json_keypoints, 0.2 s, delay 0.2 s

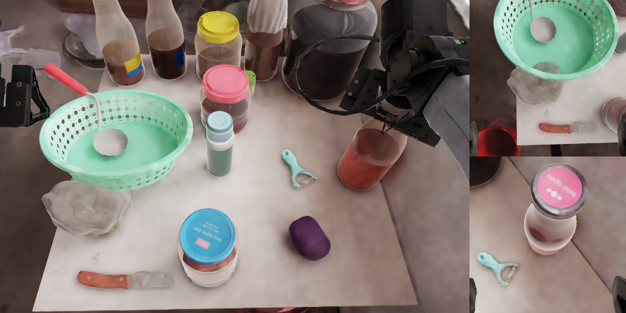R 346 -294 327, 48 -39 -78, -57 -82 6, 98. L 272 261 407, 46 -2 -89, 0 -100 1, 98. Camera -1 -13 718, 55 -4 -83, -2 -100 4
{"right": {"points": [288.9, -246.1, 421.0, 380.1, -245.2, 323.2, 312.3, -341.8, 330.4]}, "left": {"points": [216.2, 263.0, 513.6, 271.6, 202.1, 408.1, 272.1, 320.3, 406.4]}}

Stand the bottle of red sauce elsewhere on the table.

{"right": {"points": [336.3, -243.0, 381.8, 433.3, -283.1, 298.9, 335.7, -349.6, 301.0]}}
